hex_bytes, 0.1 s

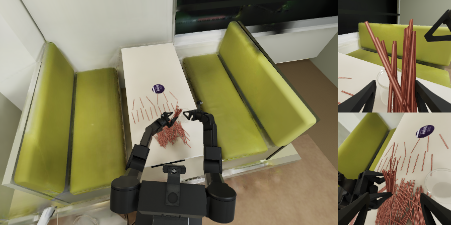R 144 1075 736, -73 40 56, 68 52 51, 70. L 54 1141 754, 78 4 63, 63 -2 -78, 52. Camera 1319, 1 83 56, 100 -1 0

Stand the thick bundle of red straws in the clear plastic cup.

8008008008008008004E28008008008008008008ED
